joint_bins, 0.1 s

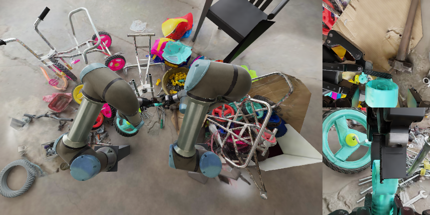R joints 78 -39 130 -162 -48 65, 412 -67 297, -9 72 -69, 99 12 0, 26. L joints 50 -29 128 -226 -119 -66, 409 -29 327, 9 -70 -71, -26 67 -70, 62. Camera 147 -62 1290, 23 -1 -97, -2 -100 1

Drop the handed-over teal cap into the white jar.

128 128 128 128 128 128 0 128 128 128 128 128 128 178
